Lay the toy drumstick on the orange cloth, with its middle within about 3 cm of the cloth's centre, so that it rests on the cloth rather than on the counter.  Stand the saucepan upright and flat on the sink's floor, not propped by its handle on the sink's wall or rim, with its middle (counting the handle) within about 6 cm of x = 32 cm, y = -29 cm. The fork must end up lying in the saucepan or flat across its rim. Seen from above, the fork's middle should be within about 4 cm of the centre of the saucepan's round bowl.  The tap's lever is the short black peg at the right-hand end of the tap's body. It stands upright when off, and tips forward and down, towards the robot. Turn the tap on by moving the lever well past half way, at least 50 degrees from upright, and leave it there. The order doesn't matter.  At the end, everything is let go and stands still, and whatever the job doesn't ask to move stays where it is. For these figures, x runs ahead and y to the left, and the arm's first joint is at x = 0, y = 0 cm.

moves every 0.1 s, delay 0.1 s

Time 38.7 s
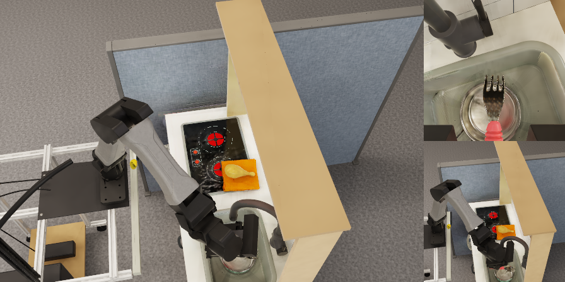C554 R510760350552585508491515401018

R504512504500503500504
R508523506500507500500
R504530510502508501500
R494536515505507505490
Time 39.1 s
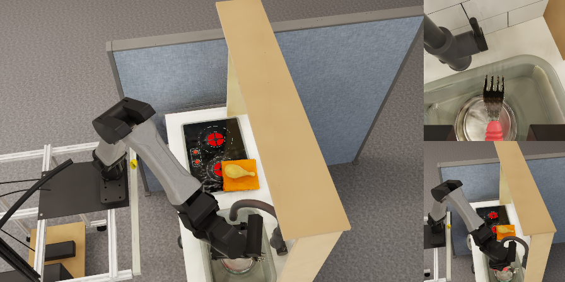C554 R516762349556583503488511401018

R489533512505505505490
R491527508503504503504
R491518507502502503500
R491513508503501503500
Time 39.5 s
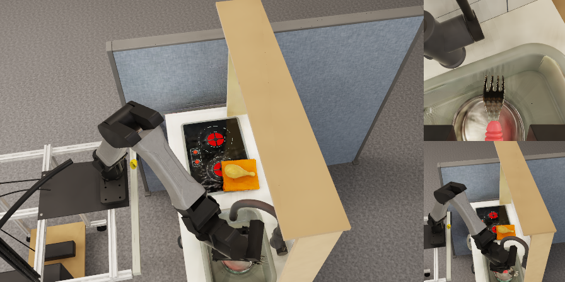C554 R515769350554584502484513402018

R491510507502501503490
R491510507502501502490
R491510507502500502504
R491510508502500502500
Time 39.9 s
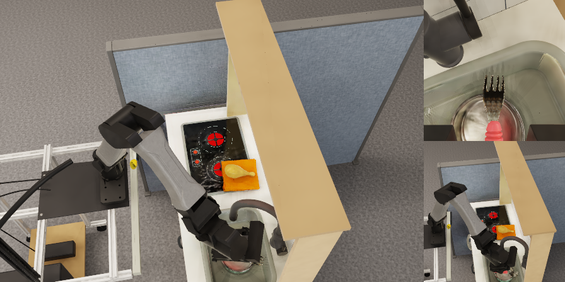C554 R514770351554584502483514402018

R493507506502500502521
R497503503501500501521
R499501501500500500514
hold
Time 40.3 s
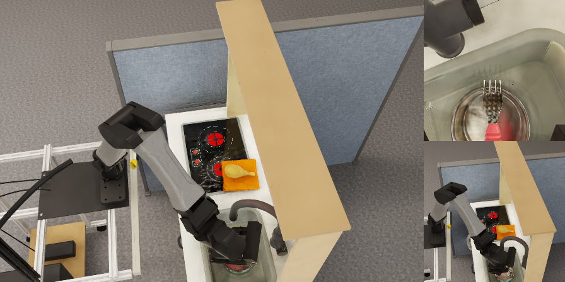C554 R513771352552585503483515403039

hold
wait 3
R503492497
R505485494
R504473490501502500500
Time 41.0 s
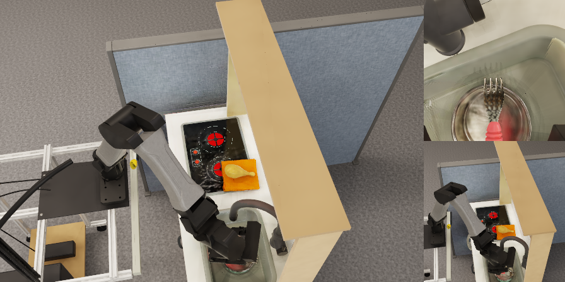C554 R511772354550587505482516403039

R508461482500503498500
R510456472502511499500
R509456466505517500500
R513459467510526500500
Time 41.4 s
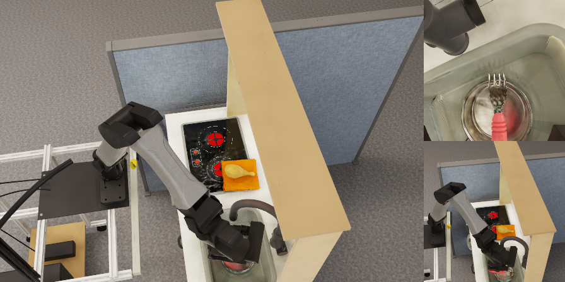C554 R512762351546588508476521405039

R515468475514532502500
R517476488519535502500
R519477493521537500500
R521475494522540497500
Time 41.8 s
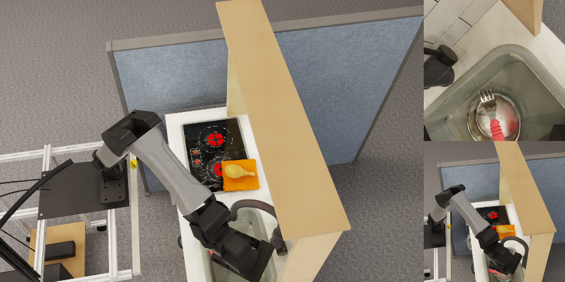C554 R517754348544589508447534422039

R522473494523541494500
R526474497524542491500
R531475498524542489500
R533478501523540487500
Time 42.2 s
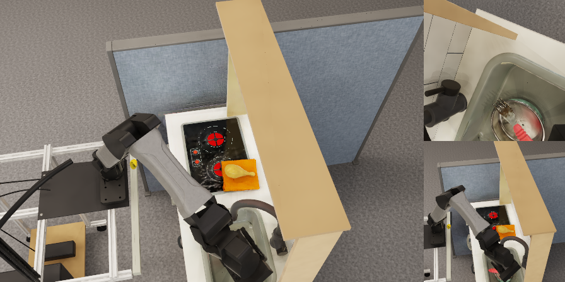C554 R526748347553585505425550457039

R529482506523538488500
R528482509520532490500
R532476509515527490500
R537476509509517492500
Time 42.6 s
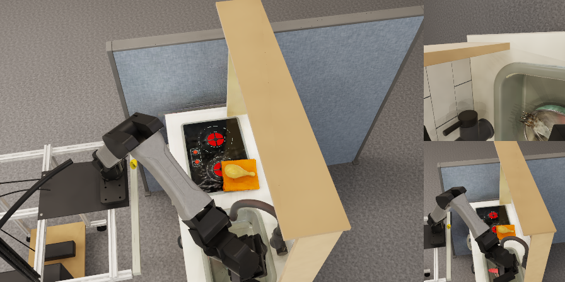C554 R537749348561579501421561495039

R536481508505511495500
R527489502502507496500
R521497494499505496500
R512506491499503498500
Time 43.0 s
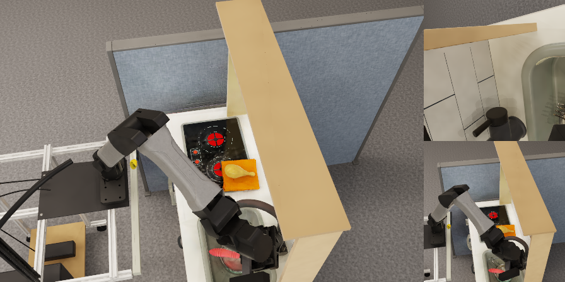C554 R546746352565576500424565503039

R507511492
R505507494
R503503495
R502502496
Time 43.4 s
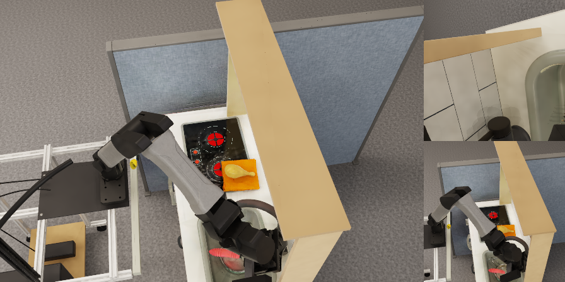C554 R547749351565576499424565504039

R502502496
R502502496
R502502496
R502501496
R501501496
R501500497
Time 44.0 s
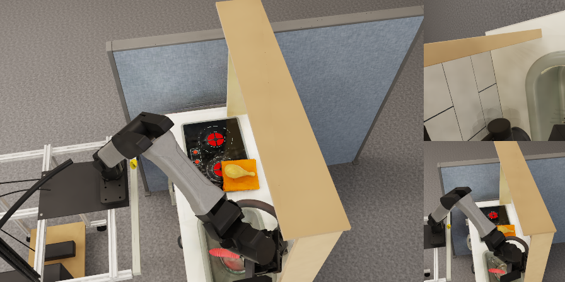C554 R547749351565576499424565504039

R500499498
hold
hold
hold
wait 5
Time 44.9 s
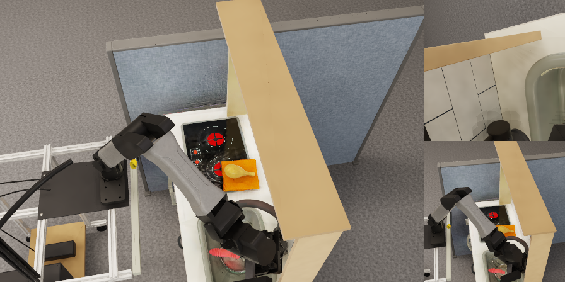C554 R547750350565576498424565504039

R494503498
R488508497
R482512498
R474516500
R470518501
R466523501502500504500
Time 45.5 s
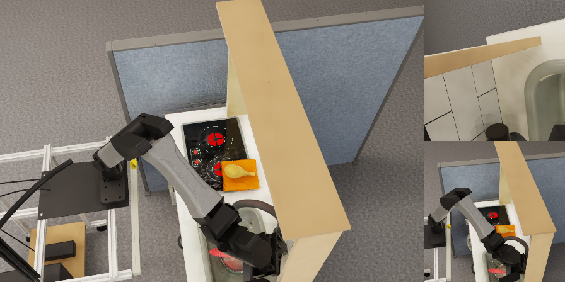C554 R544753348567575498426567504039

R470522502501500504500
R476515503
R483508504
R486504504
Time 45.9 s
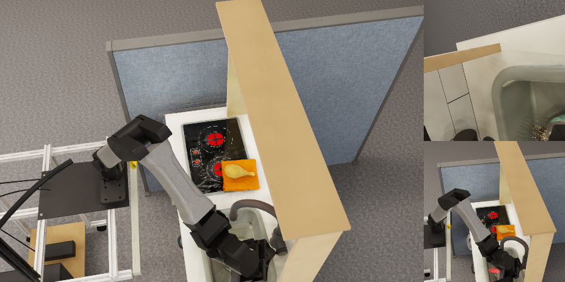C554 R540757348566575498425566505039

R486504505
R486504504
R486505504
R486504504
R488504504
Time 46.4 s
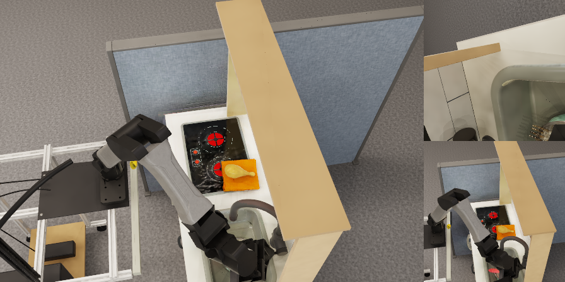C554 R539757348566575498425566504040

R492504503
R495504503
R497504502
R497504502
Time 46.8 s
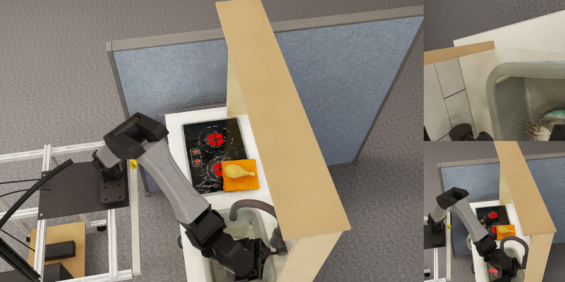C554 R537756348566575498425566504040

R490496502
R483488503
R476480501
R477468496498500496500
R474453492496499493526
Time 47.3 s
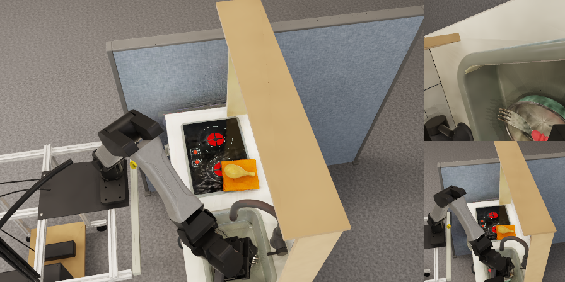C554 R526758350559581501420559508039

R468447492496499491526
R470452493496498491514
R474459495497497492500
R486468498497496492500
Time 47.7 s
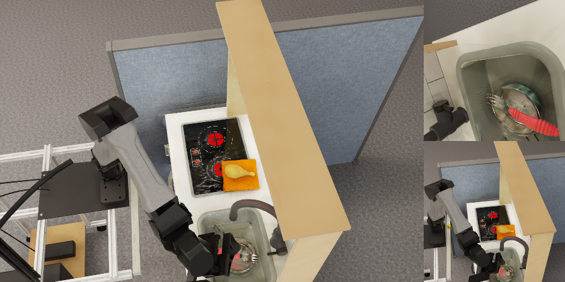C554 R510746348560580498420560508066

R494473499497496492500
R503477500498496492500
R507480500498497493500
R510481499498498493500
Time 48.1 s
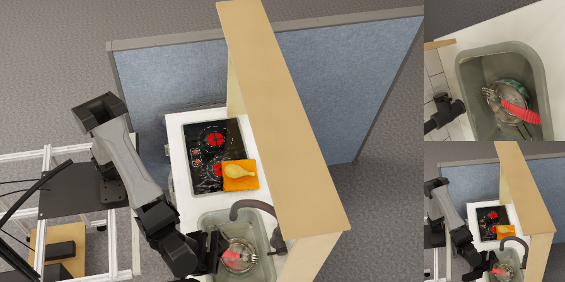C554 R507745348561579499421561506066

R510481498498499493500
R510481498498499493500
R510481498499499493500
R509484498499499494500
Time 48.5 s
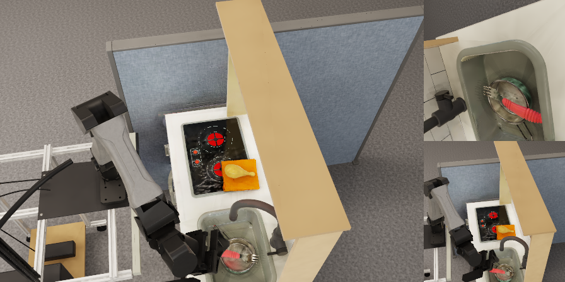C554 R508743348562578500422562505066

R508487497499500496500
R507490495498500497500
R506492495
R505493495
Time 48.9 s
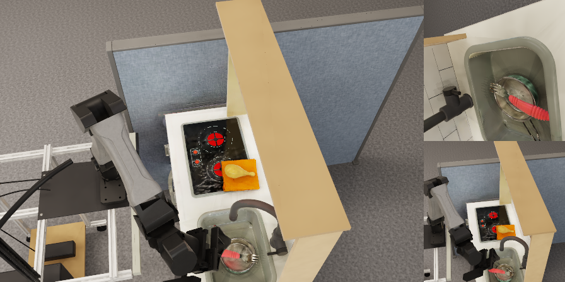C554 R509741348565576500424565505066

R503495497
R502498498
hold
hold
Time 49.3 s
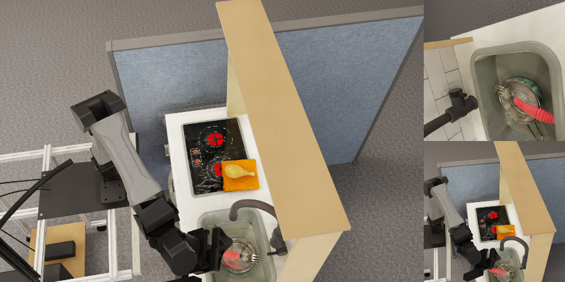C554 R510740347565576499425565505066

hold
hold
hold
hold
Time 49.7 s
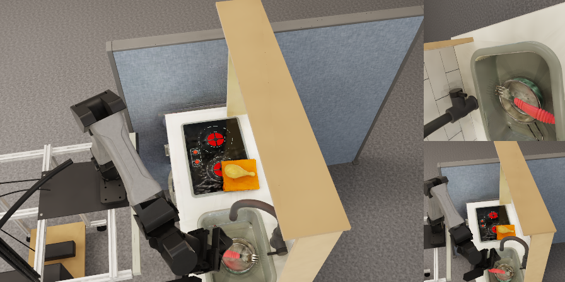C554 R510740347566576499425565505066

hold
hold
hold
hold
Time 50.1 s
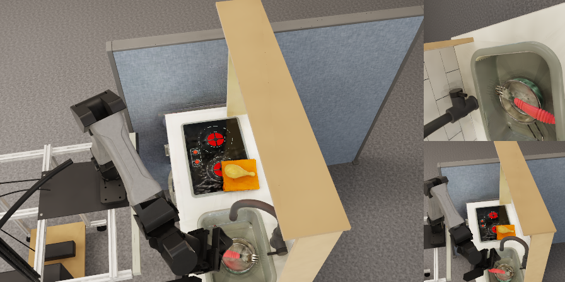C554 R510740347566576499425566505066

hold
hold
hold
hold
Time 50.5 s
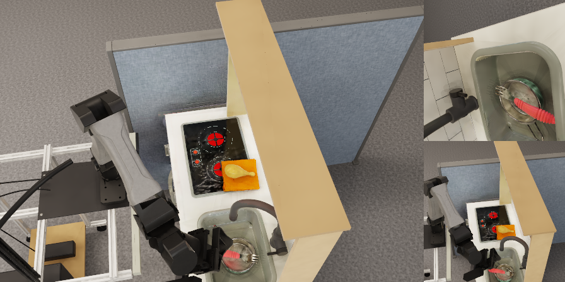C554 R510740347566576499425566505066

done
